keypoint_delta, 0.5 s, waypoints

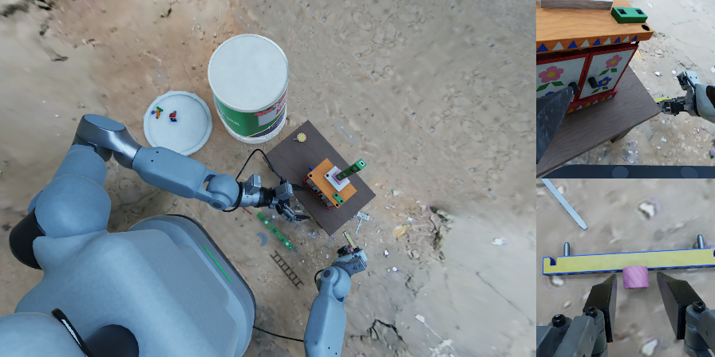R 349 1190 -132, 44 86 24, 49 0 -87, 34. L 133 920 47, 90 42 -10, 9 -40 -91, 101. Camera 1205, 0 99 14, 100 0 0

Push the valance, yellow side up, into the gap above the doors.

R500500502518498470484499529 L501500501499498495499502504
